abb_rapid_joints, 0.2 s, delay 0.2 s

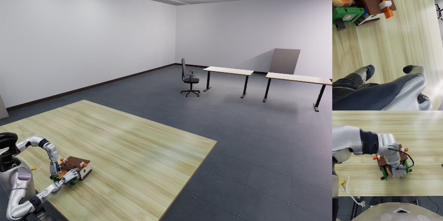R joints 39 -47 -20 -41 -34 8 -16, 243 -251 215, 73 29 -62, 68 -20 70, 41, tips -2 69 136, 0 124 134, -12 81 87, -26 81 86, -39 85 77. L joints -98 26 -94 4 83 -58 26, 234 -7 122, 51 13 -85, -77 -38 -51, 45, tips -1 68 136, -1 128 135, 12 82 88, 27 82 88, 40 85 79. Camera -206 -1270 1109, 76 50 -41, 55 -84 0
T_ROB_R: MoveAbsJ [39.2,-47.1,-19.6,-40.5,-33.6,7.7,-16.0], vmax, fine, tool0;
T_ROB_R: g_MoveTo 41.0;
T_ROB_R: Set_thumb [-2.2,69.1,136.0];
T_ROB_R: Set_index [-0.1,124.0,133.7];
T_ROB_R: Set_middle [-11.5,80.7,86.5];
T_ROB_R: Set_ring [-26.4,81.3,85.7];
T_ROB_R: Set_little [-39.3,84.9,76.8];
T_ROB_L: MoveAbsJ [-97.7,26.3,-94.3,4.3,82.7,-58.1,26.1], vmax, fine, tool0;
T_ROB_L: g_MoveTo 44.9;
T_ROB_L: Set_thumb [-0.7,68.1,136.0];
T_ROB_L: Set_index [-0.8,128.0,135.1];
T_ROB_L: Set_middle [11.7,81.7,88.1];
T_ROB_L: Set_ring [26.8,82.0,88.0];
T_ROB_L: Set_little [40.1,85.5,79.3];

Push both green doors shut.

T_ROB_R: g_MoveTo 44.4;
T_ROB_R: Set_thumb [-2.5,69.9,135.8];
T_ROB_R: Set_index [-0.3,123.3,133.6];
T_ROB_L: MoveAbsJ [-88.8,48.0,-89.7,-11.3,76.6,-47.7,18.3], vmax, fine, tool0;
T_ROB_L: g_MoveTo 44.3;
T_ROB_L: Set_middle [11.7,81.7,87.9];
T_ROB_L: Set_ring [26.8,82.0,88.1];
